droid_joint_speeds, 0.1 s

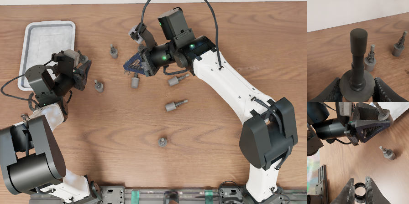R joints 32 117 99 -31 -51 3, 365 126 220, -5 88 -47, 73 -29 -61, 14. L joints 20 100 41 33 43 17, 430 290 125, 85 -41 -33, -43 -90 1, 26. Camera 28 39 888, 32 2 -95, 0 -100 -2

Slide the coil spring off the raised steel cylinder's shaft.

[0.14, 0.51, 0.30, 0.62, 0.01, 1.43, 1.00, 0.16, 0.49, 0.49, 0.18, -0.71, -0.34, 1.00]
